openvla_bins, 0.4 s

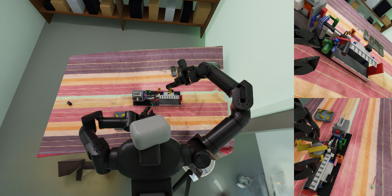R 168 -80 1079, -46 24 86, 85 -18 50, 39. L 32 97 1220, 37 -42 83, 54 82 18, 22. Camera 1286, -2 -30 -96

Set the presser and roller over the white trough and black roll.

25 173 104 89 89 132 0 128 128 128 128 128 128 62
